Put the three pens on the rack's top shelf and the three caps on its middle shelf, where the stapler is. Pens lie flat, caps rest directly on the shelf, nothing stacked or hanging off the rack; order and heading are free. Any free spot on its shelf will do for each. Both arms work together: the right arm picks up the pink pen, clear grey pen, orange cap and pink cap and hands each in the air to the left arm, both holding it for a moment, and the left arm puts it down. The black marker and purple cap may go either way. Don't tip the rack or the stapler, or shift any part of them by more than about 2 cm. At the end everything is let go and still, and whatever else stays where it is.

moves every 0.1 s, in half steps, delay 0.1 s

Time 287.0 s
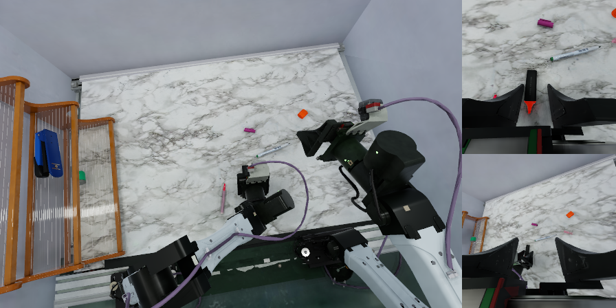C574 R554631303467541585591536518085 L516689286488549586599501513052

L500500500
hold
hold
R500500500500500500460 L500500498500500500460
R500500500500500500460 L500500498500500500460
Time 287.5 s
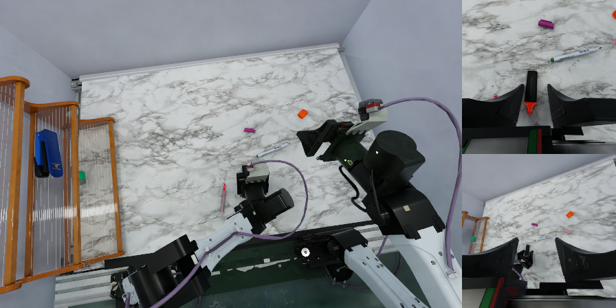C574 R554631303467541585591536518074 L516689286488549586599500513041

R500500500500500500461 L500500498500500500460
R500500500500500500488 L498502498500500502476
R500500500500500500492 L498502498500500502476
L500500498500500502476
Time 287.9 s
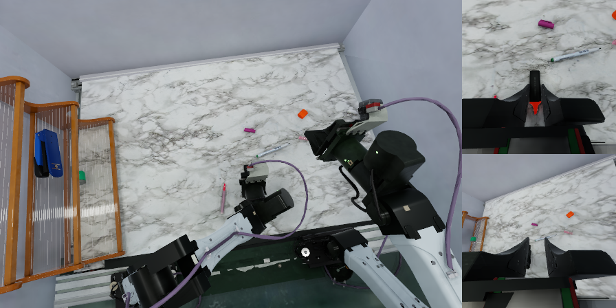C574 R554631303467541585591536518035 L516689286488549586599500513025

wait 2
R497508504493502503500 L500476500503500496490
R495516505487506508500 L500450500506500491490
R494524509478510511500 L497422504508500485490
R492526511473514514500 L493394509509500481490
R492518513473514516500 L492370515512500476490
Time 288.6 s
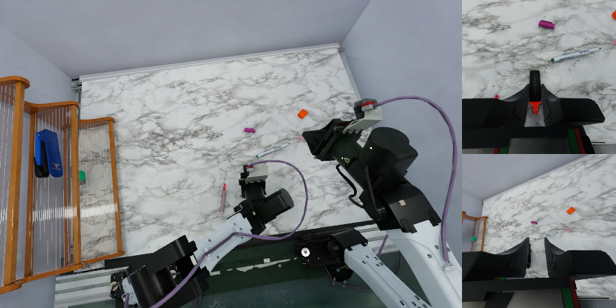C574 R553637304468549581591540512035 L516686285489549587599499513025

R492508513475518516500 L482380540508500477490
R494504515477520517500 L468406560500500486490
R492508513475520516500 L458434572493500493490
R496502512484516514500 L473452554492504497490
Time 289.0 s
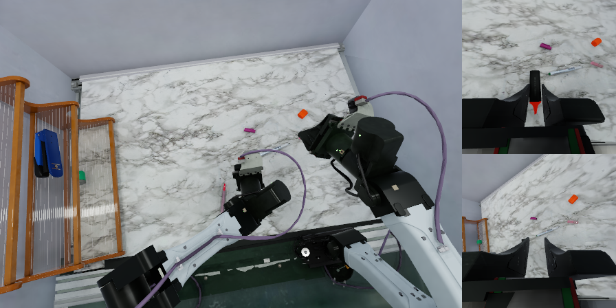C574 R552641305470558576589547499035 L510674293489548587598492517025

R496504510482516511500 L483442554495506493490
R496504512482518511500 L486438552495510493490
R496508515478520513500 L478432565495508491490
R498504514484516510500 L481434556499506492490
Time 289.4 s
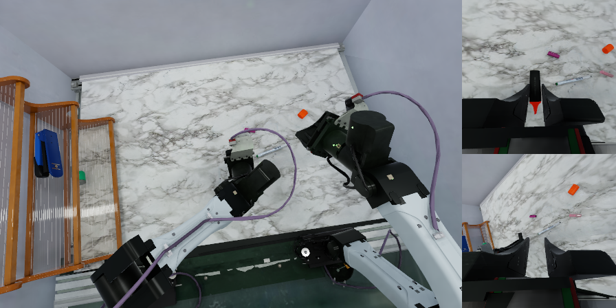C574 R551644306472565571586550488035 L505672301488553584598494518025

R498506510482518509500 L475432557501508492490
R496506510482520509500 L474434553499510492490
R496508514480522511500 L466426561499510492490
R498506512485518508500 L475426553504508490490
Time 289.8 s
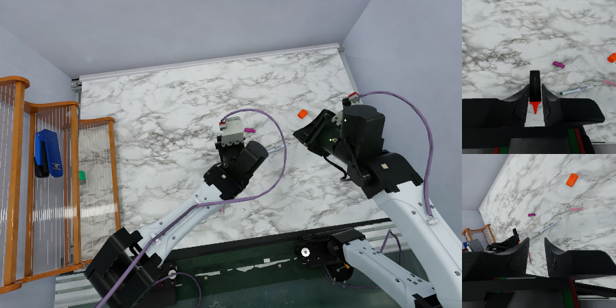C574 R551648307474571566582552477035 L498669309487557581598495519025

R498510510483518507500 L472422552506508491490
R498508510481520507500 L470426546503512492490
R498512514479524507500 L461418555504512490490
R498508510485520506500 L470418550506510489490
